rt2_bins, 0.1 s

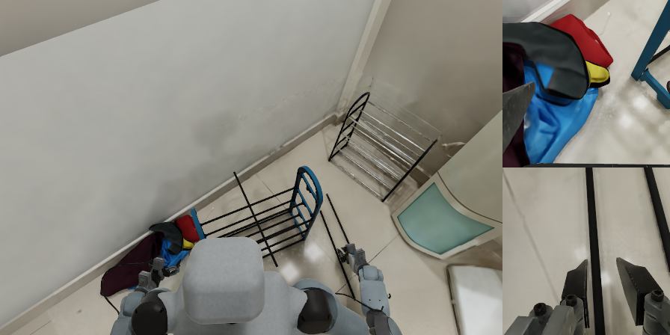R 341 -544 63, 64 12 -76, 18 -98 0, 25. L 291 325 228, 77 -23 -60, -26 -96 4, 101. Camera -90 -47 1591, 54 -2 -84, -4 -100 0

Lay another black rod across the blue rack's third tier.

0 128 129 122 128 127 128 189 128 128 128 128 128 128 0
